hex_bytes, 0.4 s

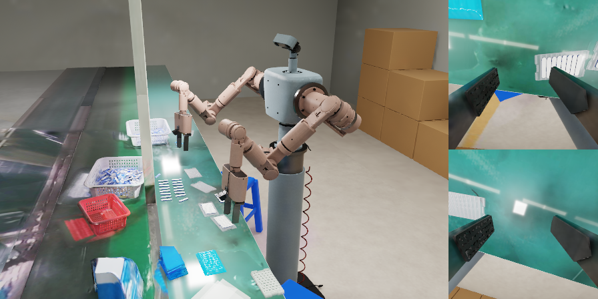R -228 759 2121, -4 99 -12, -48 9 87, 82. L 27 769 1378, -7 100 -4, -37 1 93, 72. Camera 851, 0 34 94, 100 0 0

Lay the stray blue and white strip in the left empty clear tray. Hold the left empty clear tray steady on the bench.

88A578850A4A96135500091DB8F80F81390E6D15E8
